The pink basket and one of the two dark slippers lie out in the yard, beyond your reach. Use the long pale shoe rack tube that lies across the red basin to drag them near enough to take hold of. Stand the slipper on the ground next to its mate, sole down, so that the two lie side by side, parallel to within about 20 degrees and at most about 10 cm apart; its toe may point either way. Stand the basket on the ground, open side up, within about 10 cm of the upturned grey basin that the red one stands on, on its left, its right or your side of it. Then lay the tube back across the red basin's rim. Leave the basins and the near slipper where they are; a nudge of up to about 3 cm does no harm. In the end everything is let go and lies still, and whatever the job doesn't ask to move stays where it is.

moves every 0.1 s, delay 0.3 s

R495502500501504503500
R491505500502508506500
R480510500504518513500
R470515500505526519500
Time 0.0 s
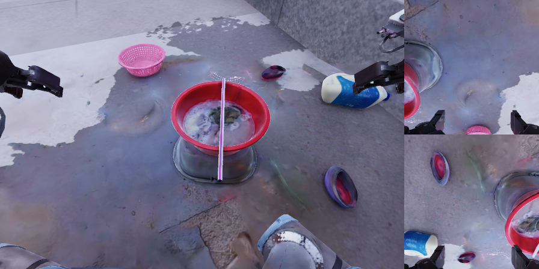C552 R595581346503587550400503502087 L407583345500587549400501498087

R459520499507535525492
R452524499508541530492
R447528498509545533489
R444530497509548535489
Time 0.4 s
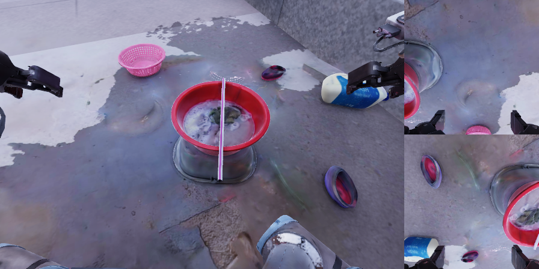C552 R592583346502586552401493514087 L407583345500587549400501498087

R443531495509548537491
R442532494509549538493
R442534491509548539491
R442535489509548540492
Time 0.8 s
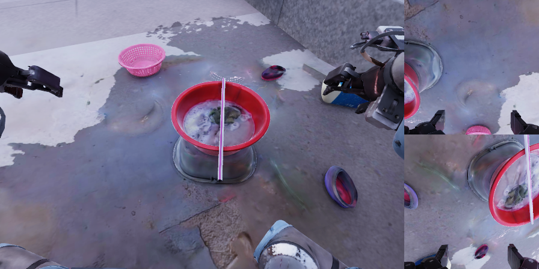C552 R578590346500581559421464550077 L407583345500587549400501498087

R442536487509548541491
R441538485509548542493
R440539482510548543492
R439541480510548545493
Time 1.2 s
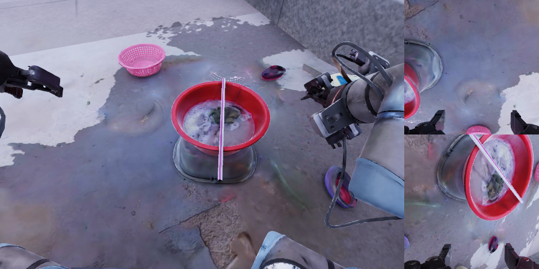C552 R564598344500576565461440570070 L407583345500587549400501498087

R438544477511548547492
R437546475511549549493
R435549472512549551492
R434551469512549552493
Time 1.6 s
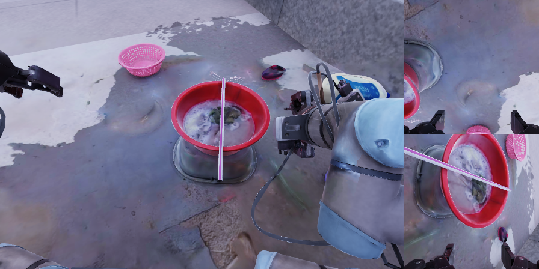C552 R553605341501572570501430572064 L407583345500587549400501498087

R432553465513550554493
R431555461514550556494
R431557458514550557492
R430558455515550558494
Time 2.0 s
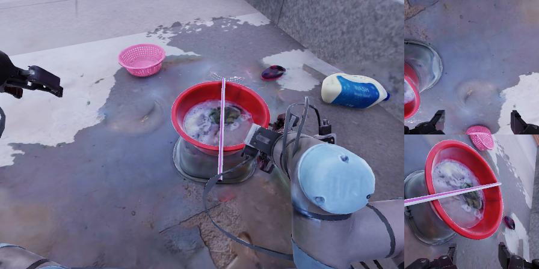C552 R541615337503567574545433559057 L407583345500587549400501498087

R434556456515547555493
R437553457515545553494
R446546462514538545500
R455538467512532538500
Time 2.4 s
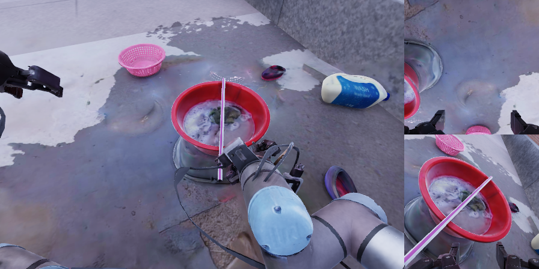C552 R528625332506562579580451533050 L407583345500587549400501498087

R467528475510523528500
R478518483507515519500
R487509490504508511500
R494504495502504506500
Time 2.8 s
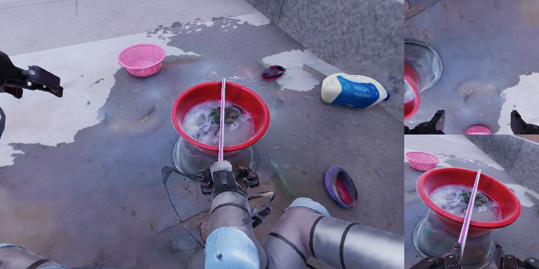C552 R516636324510556582598482500046 L407583345500587549400501498087

R497502498501502503500
hold
hold
hold
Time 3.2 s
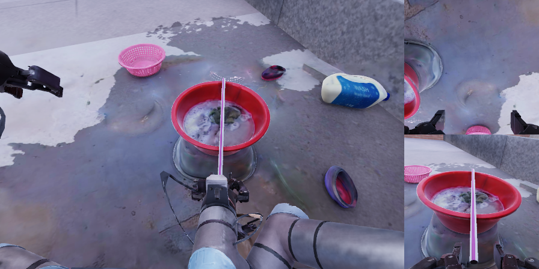C552 R513638321511554584599490493046 L407583345500587549400501498087

hold
hold
R500505506500500500495
R500510511500500500495
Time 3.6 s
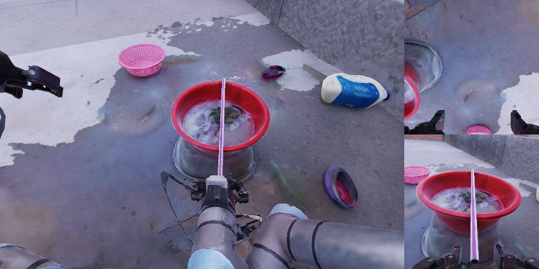C552 R513638321511554584599491492046 L407583345500587549400501498087

R501519519500500500489
R502526526500500500489
R503526526500500500490
R503525524500499499491
R503518517500499499464
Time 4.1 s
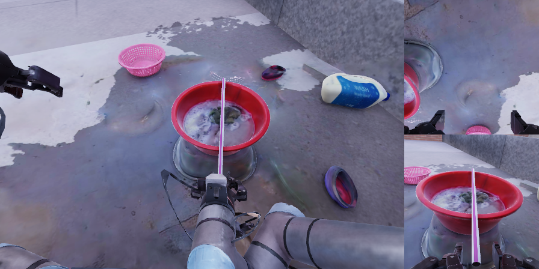C552 R513641324511553584599492492041 L407583345500587549400501498087

R503512511500500499465
R502507506500500500467
R502504503500500500468
R501502501500500500480
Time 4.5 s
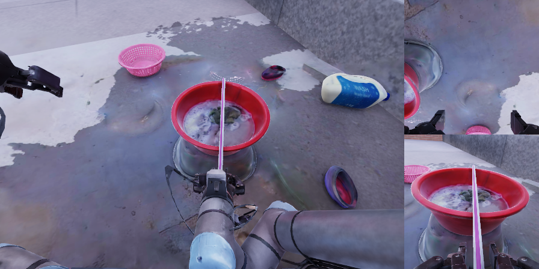C552 R513646330511553584599492493032 L407583345500587549400501498087

R501501500499500500487
R501501500499500499487
R501501500499500499487
hold
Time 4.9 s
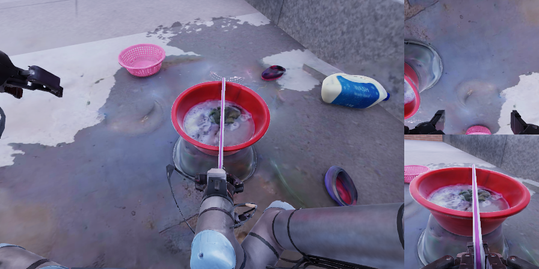C552 R513647330511553584599492492013 L407583345500587549400501498087

hold
hold
hold
hold
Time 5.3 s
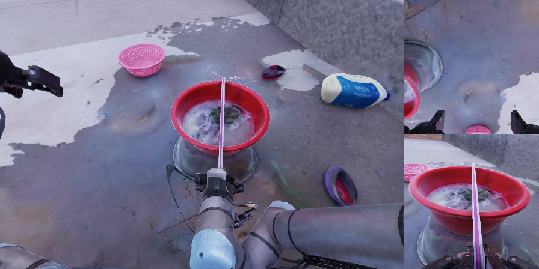C552 R513647330511553584599491492013 L407583345500587549400501498087

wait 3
R500491502
R500482503
R500461511
R499442517500499499490
R494432535501495492490
R489427551501491486490
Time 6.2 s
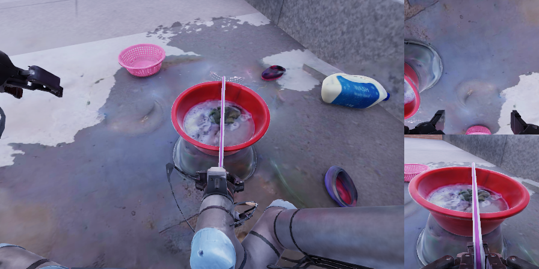C552 R514646331511554584599491492013 L407583345500587549400501498087

R481437571501486476490
R475448587501482469490
R470460598501479463490
R467470605501477460490
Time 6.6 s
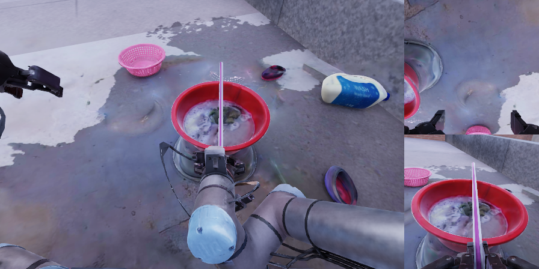C552 R512631338511553584599485496013 L407583345500587549400501498087

R465475609502475458490
R465478610502475457490
R464480611502475456490
R464482611502475456490
